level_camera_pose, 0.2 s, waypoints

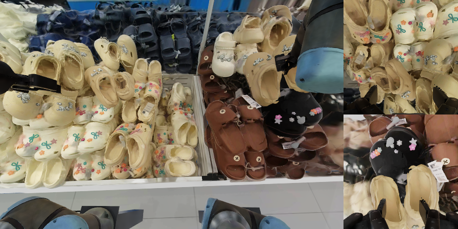R 402 317 369, 46 83 31, -89 43 17, 56. L -373 325 287, -1 87 49, -100 -1 -1, 88. Camera 1688, 0 85 53, 100 0 0
R600579342546583531411543517056 L407581322499587549400499499088

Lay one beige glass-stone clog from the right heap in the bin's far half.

R605577353568571518427564522056
